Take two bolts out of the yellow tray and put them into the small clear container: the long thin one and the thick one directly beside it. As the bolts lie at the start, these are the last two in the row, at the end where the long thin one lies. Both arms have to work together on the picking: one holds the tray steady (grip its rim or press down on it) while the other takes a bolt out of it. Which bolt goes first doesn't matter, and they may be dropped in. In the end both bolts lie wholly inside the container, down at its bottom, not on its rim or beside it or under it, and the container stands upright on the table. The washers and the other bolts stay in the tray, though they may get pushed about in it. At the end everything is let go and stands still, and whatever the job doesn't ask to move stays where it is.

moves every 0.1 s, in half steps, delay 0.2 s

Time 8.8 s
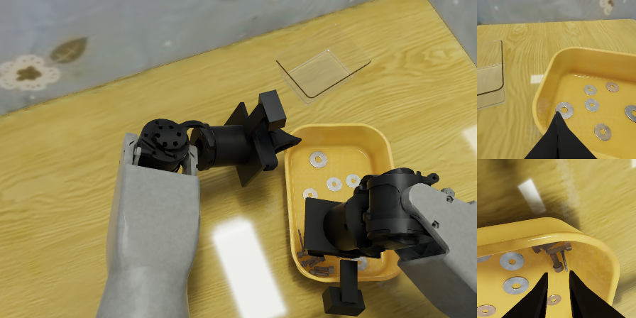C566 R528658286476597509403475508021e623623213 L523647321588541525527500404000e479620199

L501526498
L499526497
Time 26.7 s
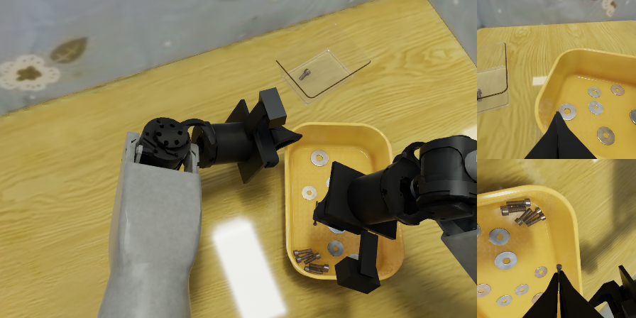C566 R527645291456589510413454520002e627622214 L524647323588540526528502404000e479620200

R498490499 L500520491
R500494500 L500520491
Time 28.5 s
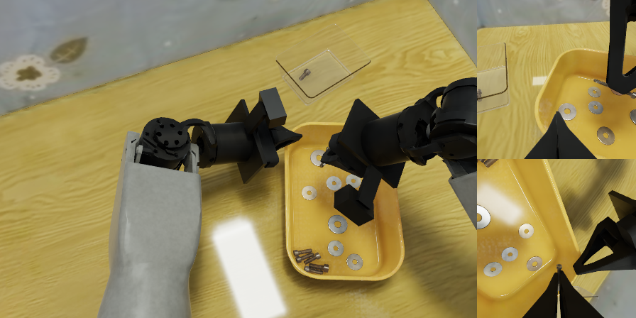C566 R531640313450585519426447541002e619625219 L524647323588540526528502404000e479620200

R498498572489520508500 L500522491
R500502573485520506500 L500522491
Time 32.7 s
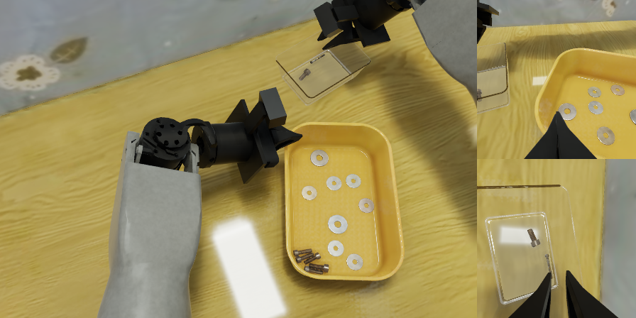C566 R537652370448585509462467587015e605621266 L524647323588540526528502404000e479620200

R505502498 L500522491
R503474499 L495498488496500503540
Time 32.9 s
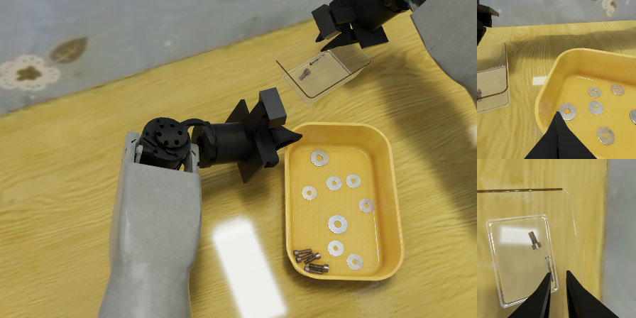C566 R537653370448585509462467587016e606621266 L524647323588540526528502404000e479620200

R500446500 L491476488496500503540
R499420502502500501536 L476460489498498503540
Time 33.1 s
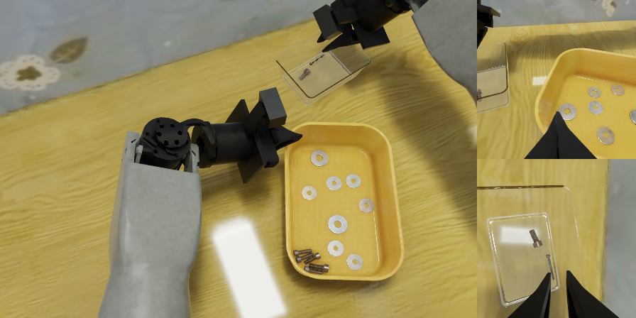C566 R538653370449585509463468587016e606621266 L524647322588541525527500404009e479620200

R497408505502500501536 L464444491500500500521
R497436505502500501522e517490523 L473450499504500497508
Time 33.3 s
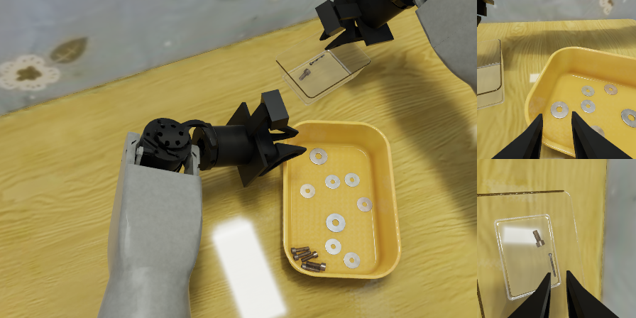C566 R538647369449586508463469587029e607621267 L523647320587544524528498404042e478620198

R498472508e516494516 L489470503
R504496505 L503480504
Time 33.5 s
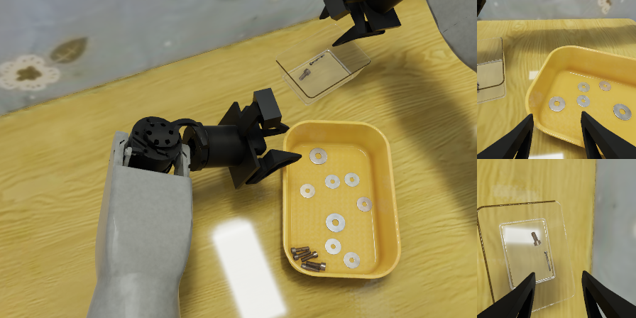C566 R538640369449585509463469587049e607620268 L520644319586544524528498404049e476620197

R503504499 L506482506
R499504497 L504482505
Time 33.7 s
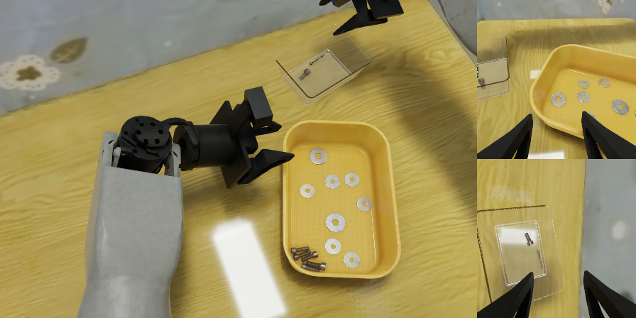C566 R538637370448585510463467587050e609620270 L518644319586545525528499404050e475620197

R499502497 L503486504
L501488503
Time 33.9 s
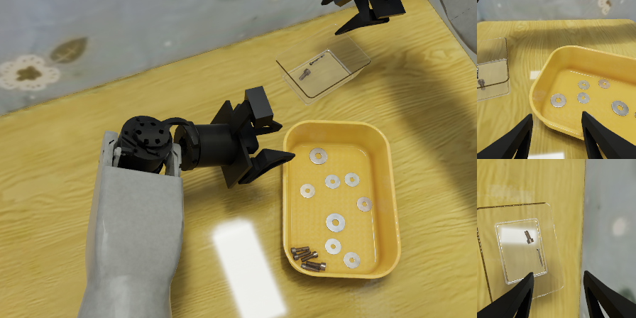C566 R538637371448585510463467587050e609620270 L518643319586544525528498404050e475620197

L501494503
L501496503
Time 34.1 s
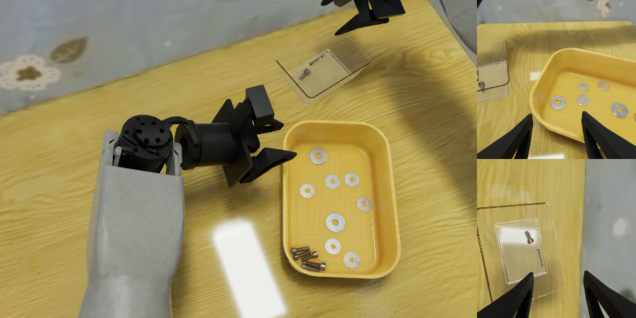C566 R538637371448585510463467587050e609620270 L519642319587543525528499404050e475620197

hold
hold
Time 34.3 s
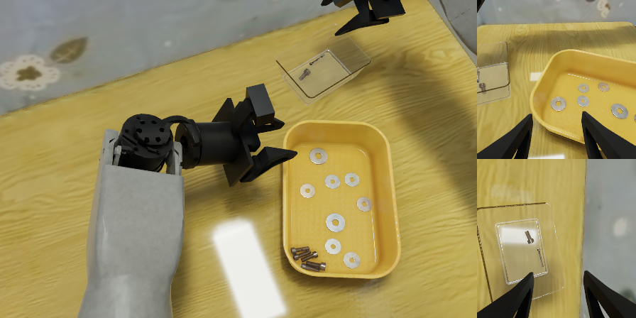C566 R538637370448585510463467587050e609620270 L519642319587543525528499404050e475620197

hold
hold
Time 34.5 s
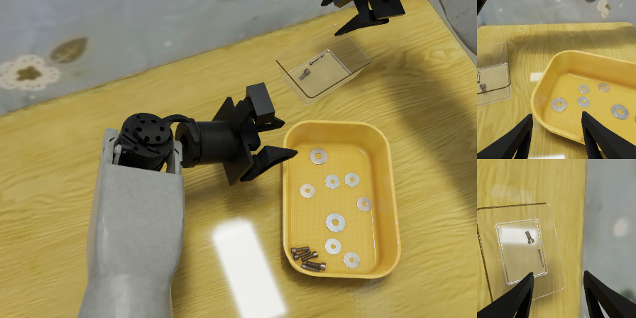C566 R538637370448585510463467587050e609620270 L519642319587543525528499404050e475620197

hold
hold
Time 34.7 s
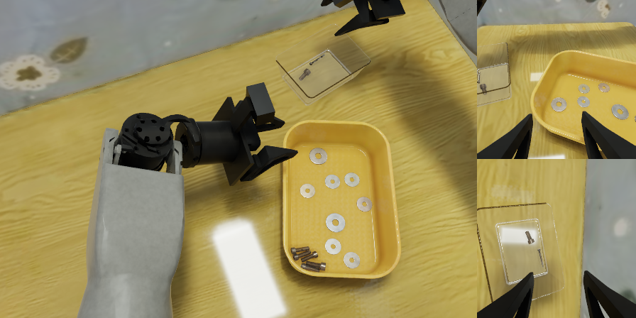C566 R538637370448585510463467587050e609620270 L519642319587543525528499404050e475620197

hold
hold
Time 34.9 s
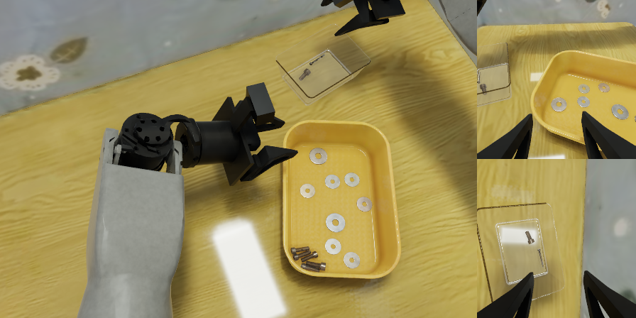C566 R538637370448585510463467587050e609620270 L519642319587543525528499404050e475620197

hold
hold
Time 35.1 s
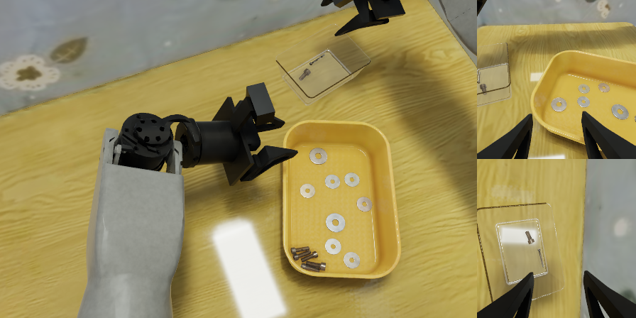C566 R538637370448585510463467587050e609620270 L519642319587543525528499404050e475620197

hold
hold
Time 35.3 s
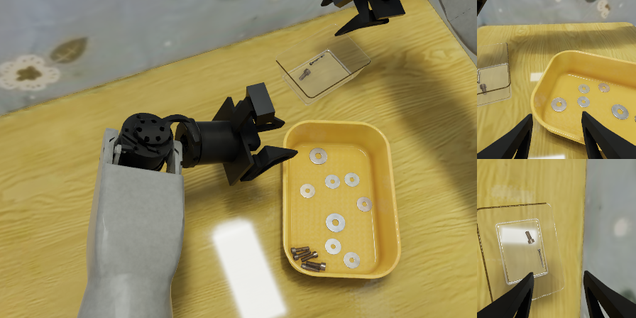C566 R538637370448585510463467587050e609620270 L519642319587543525528499404050e475620197

hold
hold
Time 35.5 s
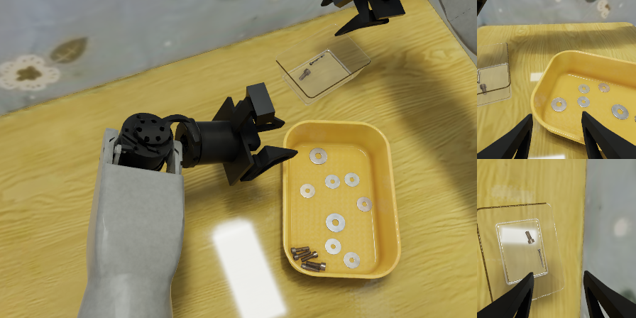C566 R538637370448585510463467587050e609620270 L519642319587543525528499404050e475620197

done
